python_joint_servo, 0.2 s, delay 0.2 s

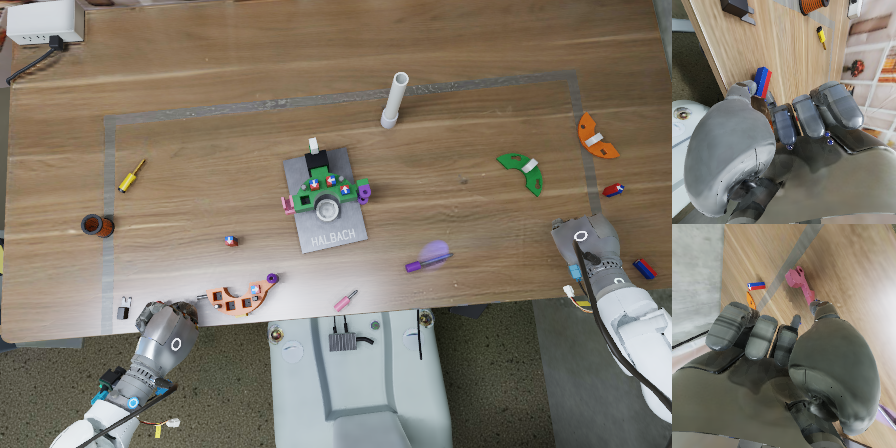R joints -108 -67 21 -128 -63 -16 36, 387 -435 61, 2 -54 -84, -100 3 -5, 23, tips -53 -145 234, -52 -173 233, -27 -142 136, -6 -143 132, 16 -145 128. L joints 127 65 -27 -124 97 -4 3, 342 362 28, 47 46 -75, 75 -65 7, 14, tips -45 157 223, -44 180 225, -21 153 128, -1 156 123, 20 157 118. Camera 347 29 888, 16 -2 -99, -11 -99 0
right.servo_j([-1.885, -1.163, 0.365, -2.234, -1.103, -0.277, 0.633])
right.gripper.move(0.023)
right.move_thumb(-0.053, -0.145, 0.234)
right.move_index(-0.052, -0.173, 0.233)
right.move_middle(-0.027, -0.142, 0.136)
right.move_ring(-0.006, -0.143, 0.132)
right.move_little(0.016, -0.145, 0.128)
left.servo_j([2.210, 1.132, -0.480, -2.168, 1.694, -0.069, 0.057])
left.gripper.move(0.014)
left.move_thumb(-0.045, 0.157, 0.223)
left.move_index(-0.044, 0.180, 0.225)
left.move_middle(-0.021, 0.153, 0.128)
left.move_ring(-0.001, 0.156, 0.123)
left.move_little(0.020, 0.157, 0.118)

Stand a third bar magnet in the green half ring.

right.gripper.move(0.025)
right.move_thumb(-0.053, -0.146, 0.234)
left.servo_j([2.081, 1.131, -0.480, -2.197, 1.362, -0.107, -0.114])
left.gripper.move(0.000)
